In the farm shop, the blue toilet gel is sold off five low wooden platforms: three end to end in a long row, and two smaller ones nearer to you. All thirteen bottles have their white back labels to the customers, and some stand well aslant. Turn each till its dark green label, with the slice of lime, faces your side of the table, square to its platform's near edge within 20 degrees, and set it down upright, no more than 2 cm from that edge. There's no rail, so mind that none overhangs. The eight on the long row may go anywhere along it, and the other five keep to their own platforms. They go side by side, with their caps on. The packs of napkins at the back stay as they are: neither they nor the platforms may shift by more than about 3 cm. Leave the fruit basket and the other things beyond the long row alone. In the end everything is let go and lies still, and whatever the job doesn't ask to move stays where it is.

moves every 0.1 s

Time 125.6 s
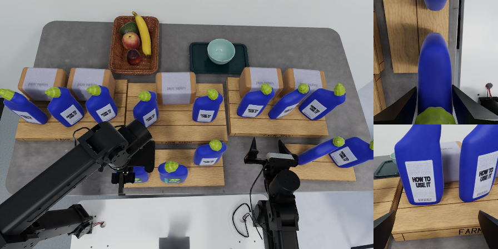C567 R582696322504524597600507494088 L469684295501600499501499400035

R531483491476514511500 L502513501
R539478487470519515500 L501510500499501500490
R544478484466522519500 L500507499499501501490
R547477482466525522500 L500506499498500501540
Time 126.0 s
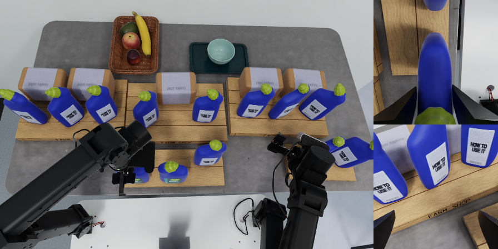C567 R598685319520557580593515466088 L469687295502600499500499400035

R545478480468526523500 L500505499499500501540
R545477481470529523500 L500503500499500501540
R545476481471531523500 L500500500499500500527
R543479486475529519500 L495493500501495499512
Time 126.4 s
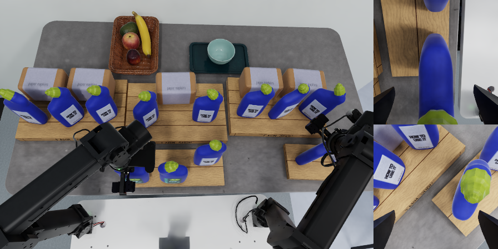C567 R620673316522589540565517426088 L469687295503600499501499400084

R538483489478526516500 L491487500503489498505
R526489493484520512500 L477478499507477496500
R518493494488515509500 L465473499509467494500
R507497494493508505500 L456472503512459491500
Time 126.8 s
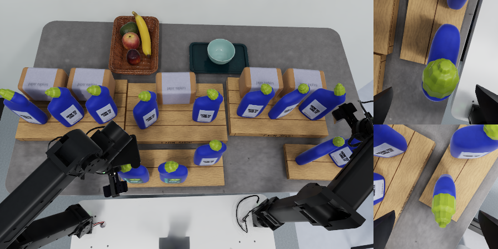C567 R630668315516597519545510411088 L460677295511599512531508405087

R502501494496504502500 L454474506513455489500
R499502495497502501500 L456477512515454486500
R500501497 L459480517516455485500
R500502497 L462481521519457483500
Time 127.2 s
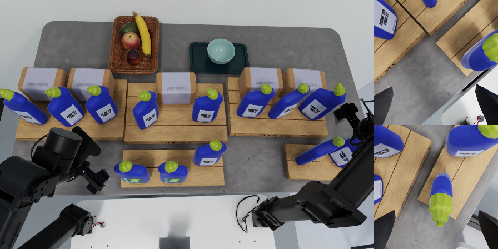C567 R631667315516597517543509410088 L443668298514591540579515440087

R500502497 L463480523521459482500
R500502498 L465480523523462482500
L467480523525465482500
L475483519521474486500
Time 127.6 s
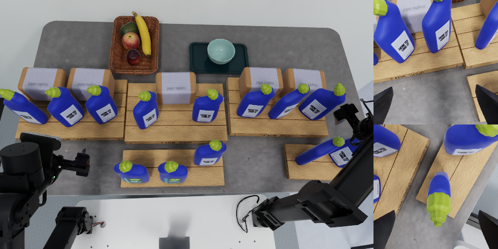C567 R631668314516597516543508410088 L430662304505574567598508484087

L482486515516482490500
L491493510509490494500
L496497505504496497500
L499499503
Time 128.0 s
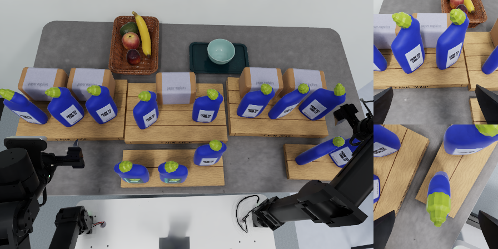C567 R631668314516598516543508410088 L426659306500564577600500500087

L499500503
L499500503
L499500502
L499501501
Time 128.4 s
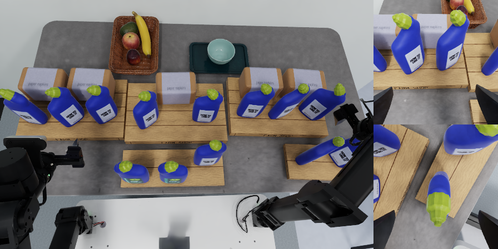C567 R631668314516598516543508410088 L426658307500563577600500500087

hold
hold
hold
hold
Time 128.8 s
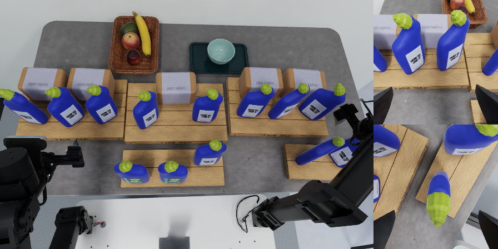C567 R631668314516598516543508410088 L426659307500563578600500500087

hold
hold
R500510500498499502500
R500519500496499505500
R500535500493499508500
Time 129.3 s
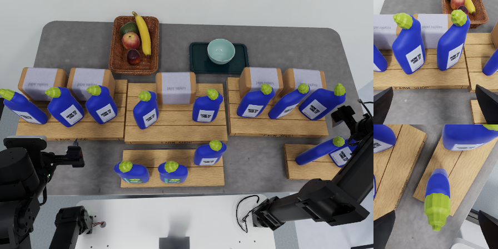C567 R630673314511599511542505410088 L426659307500563577600500500087

R500544501491499510500
R500539501492499508474
R500530502495499506474
R500514501498499503460
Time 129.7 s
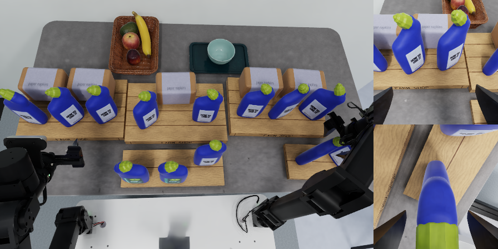C567 R630686314502600501542500409058 L426659307500563577600500500087

R501506501499499501460
R500501500500499500460
R500500500500499500466
R500500500500499500466
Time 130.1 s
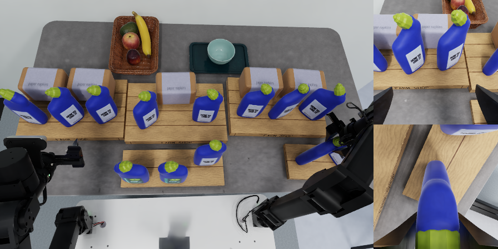C567 R630687314501600501542500409035 L426659307500563577600500500087

R500500500500499500466
R500494500
R500488500
R500486500
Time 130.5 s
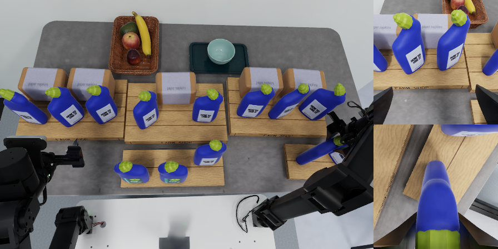C567 R631686314501600500543500410035 L426659307500563577600500500087

R499485500
R499490499
R499494499
R500496500
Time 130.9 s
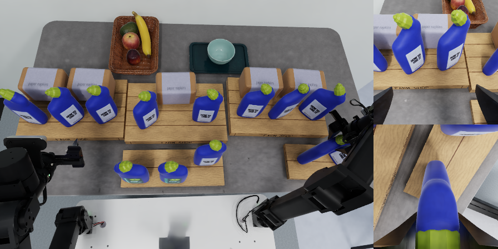C567 R630684314501600500543500410035 L426659307500563577600500500087

R500496500
R500496500
R500495500
R500496500
R500497500
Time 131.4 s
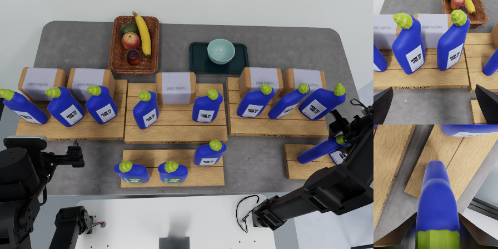C567 R630683314501600501543500410035 L426659307500563577600500500087

hold
hold
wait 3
R500498498500491500490
R499495497500481500490
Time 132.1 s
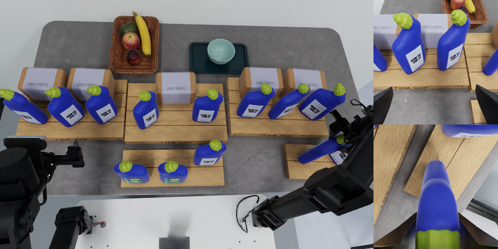C567 R630682314501600501549500413035 L426659307500563577600500500087

R498495494500465500490
R498496493500454500490
R498499492500448500490
R497502492500446500490
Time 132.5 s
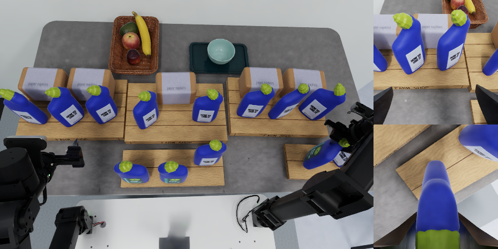C567 R630680311501600502587500451035 L426659307500563577600500500087

R496503492500446501490
R497503493500446500490
R497503494501445500490
R497502494501445501490
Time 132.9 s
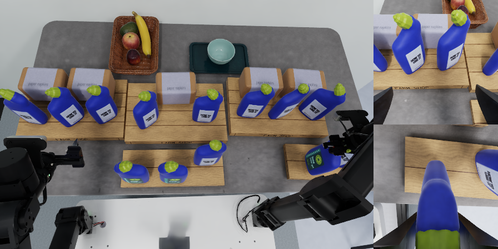C567 R629681307501600502599499515035 L426659307500563577600500500087

R497501495500445501490
R496501495500445501490
R495501494500445501490
R496500493500446501490
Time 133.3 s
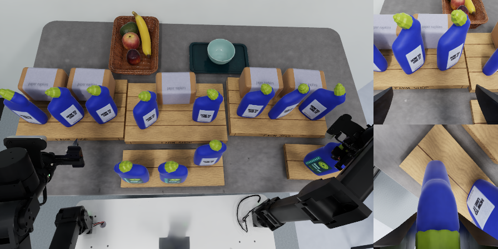C567 R629680304501600502568498574035 L426659307500563577600500500087

R495503493499446501490
R495505493499446501490
R495508495499456501490
R497509496500466501490
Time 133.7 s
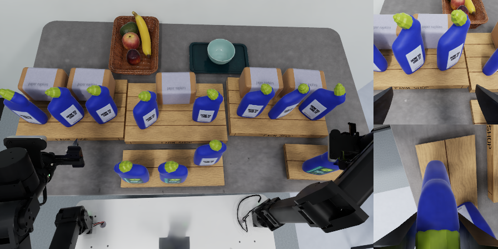C567 R628681301501600500515499599035 L426659307500563577600500500087

R498506499500481501490
R498503501501491501490
R498502502501497501490
R498502501
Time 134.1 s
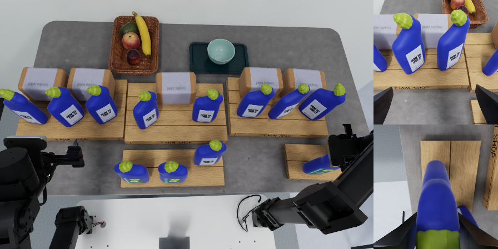C567 R628682301502600501503499600035 L426659307500563577600500500087

R497503501
R497503501
R498502501
hold
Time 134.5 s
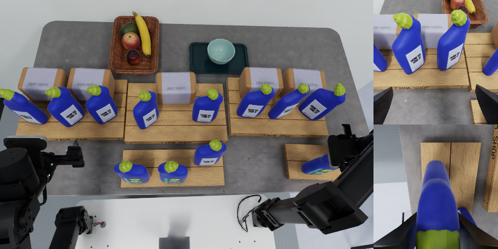C567 R628682301501600501503499600035 L426659307500563577600500500087

hold
hold
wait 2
R500505500499501502490
R501510499498500504490
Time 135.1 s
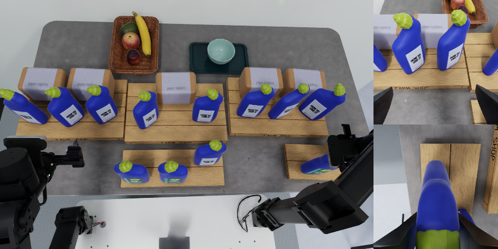C567 R627684301499600500503500600035 L426659307500563577600500500087

R501514499499500503490
R500514500
R500509500500500501490
R500507500499500501490
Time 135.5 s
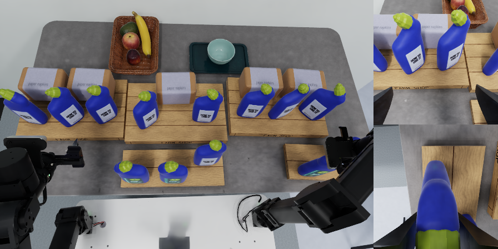C567 R627687300497600500503500600035 L426659307500563577600500500087

R500506500499500502540
R499505500499500502540
R499503500499500501540
R499500499499500501528
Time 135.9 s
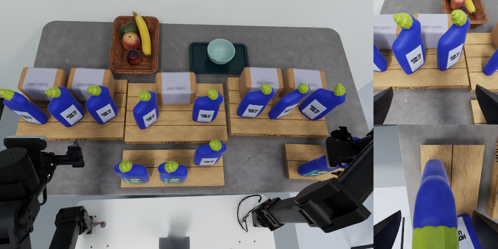C567 R628687301497600500503500600079 L426659307500563577600500500087

R503495500502505500513
R507490500504511500505
R516482499509522502500
R524476498513531503500
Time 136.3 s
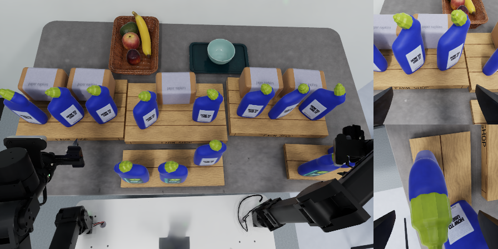C567 R633681301500599510521490597087 L426659307500563577600500500087

R530473499517537506500
R532471500519540509500
R535477503521540513500
R537482506522539515500
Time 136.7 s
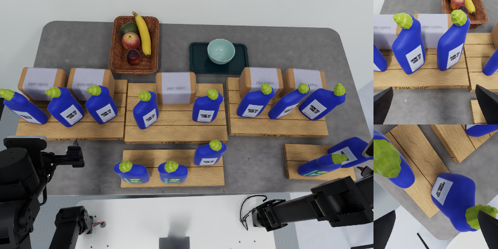C567 R646671301502595531560474575087 L426659307500563577600500500087

R538490511521535518500
R539495515521532519500
R530500513516524516500
R522500510512518512500
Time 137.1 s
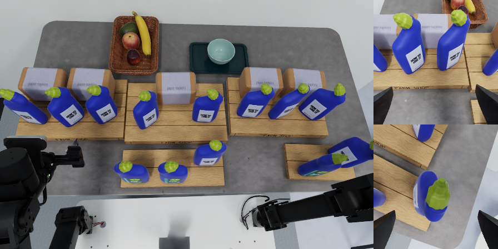C567 R660668305500585553589476539087 L426659307500563577600500500087

R511500507507510507500
R505502504503504504500
R502503502
R501503501
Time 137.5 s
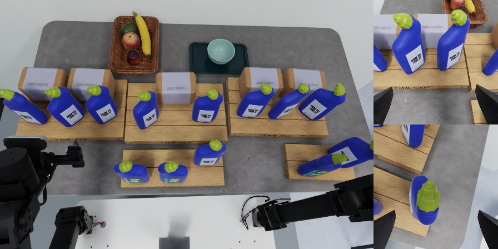C567 R663667306501582557592478531087 L426659307500563577600500500087

R501503501
R501504501
R500503501
hold
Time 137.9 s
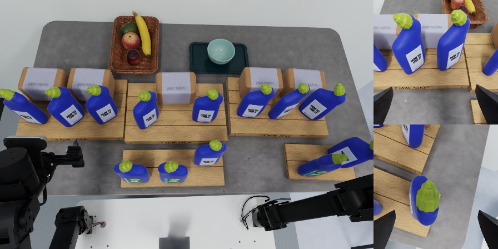C567 R663667307500582557593478531087 L426659307500563577600500500087

hold
hold
R499508502499499502500
R498515504499498504500
R497528508497495507500
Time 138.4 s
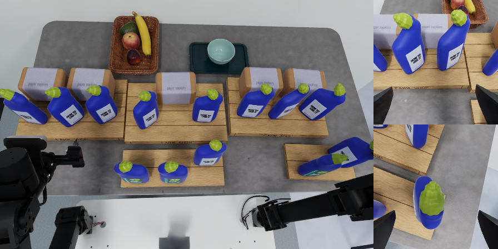C567 R662670307497582557593482532087 L426659307500563577600500500087

R496536509496493508500
R495541510495492509489
R496540509495492508489
R497532506495494506479
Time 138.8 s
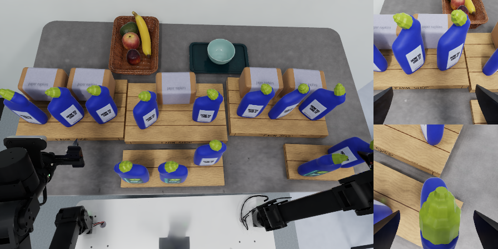C567 R660686312480583551591497541074 L426659307500563577600500500087

R498524504496495504485
R499512501498497501460
R500505499499498500460
R500501498499499499460
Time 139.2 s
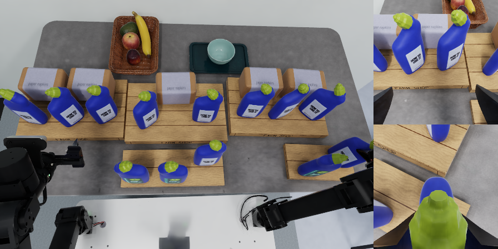C567 R660691313476583550590500543037 L426659307500563577600500500087

R500500498499499499464
R500500498499499499464
R500501498499499499464
R500494498
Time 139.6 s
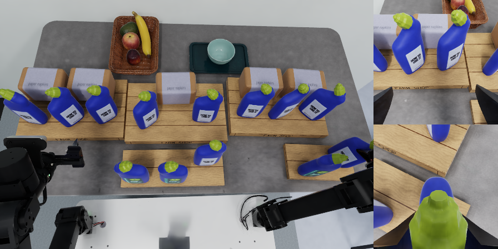C567 R660691313476584549590500543037 L426659307500563577600500500087

R500488498
R500486499
R498484502
R497486505504501501490
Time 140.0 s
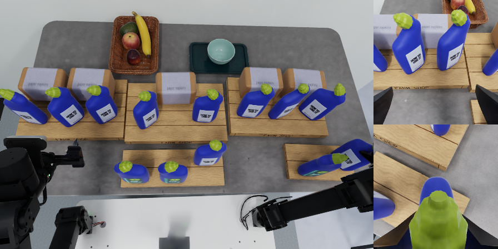C567 R660689311477586545590501544037 L426659307500563577600500500087

R497489506504501501490
R498491506504500501490
R498492506504500501490
R498492506504500501490
